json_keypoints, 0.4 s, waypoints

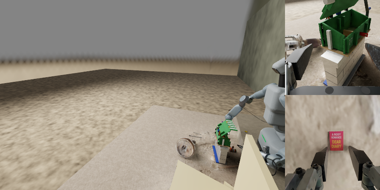R 347 -466 15, 0 0 -100, 94 -34 0, 34. L 288 286 342, 69 -71 -16, -72 -69 -6, 79. Camera 602 1836 1219, 44 -86 -28, -89 -45 0
{"right": {"points": [347.5, -466.9, 135.4, 322.3, -457.4, 15.4, 372.6, -475.5, 15.3]}, "left": {"points": [205.9, 371.0, 360.5, 252.4, 251.6, 338.9, 324.3, 320.2, 344.4]}}

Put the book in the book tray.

{"right": {"points": [346.1, -466.6, 132.0, 321.1, -456.9, 12.0, 371.0, -475.3, 11.9]}, "left": {"points": [205.8, 370.9, 360.4, 252.2, 251.5, 338.8, 324.3, 320.2, 344.2]}}
